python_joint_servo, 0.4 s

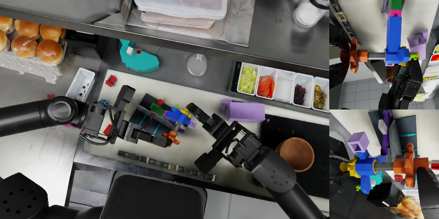R joints -8 -54 32 -133 52 -10 42, 388 -44 232, 47 63 -61, 19 61 77, 19. L joints -51 71 -77 -130 133 31 15, 255 10 229, 0 -83 -56, -17 -56 81, 24. Camera 153 -9 1110, 23 6 -97, 23 -97 0
right.servo_j([-0.134, -0.951, 0.553, -2.316, 0.908, -0.175, 0.734])
right.gripper.move(0.019)
left.servo_j([-0.895, 1.239, -1.342, -2.262, 2.321, 0.545, 0.255])
left.gripper.move(0.024)

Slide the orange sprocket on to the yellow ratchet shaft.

right.gripper.move(0.004)
left.servo_j([-0.922, 1.189, -1.336, -2.202, 2.342, 0.568, 0.269])
left.gripper.move(0.010)
